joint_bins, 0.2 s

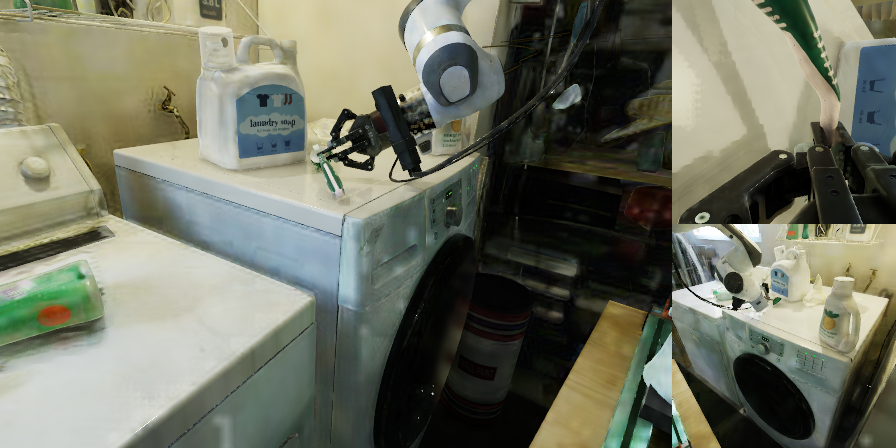R joints 0 5 3 -132 119 150 -41, 636 87 40, 72 48 -49, 48 15 86, 10. Camera 84 630 210, 63 -67 -38, -71 -70 5

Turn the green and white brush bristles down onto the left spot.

128 130 128 128 131 127 124 1
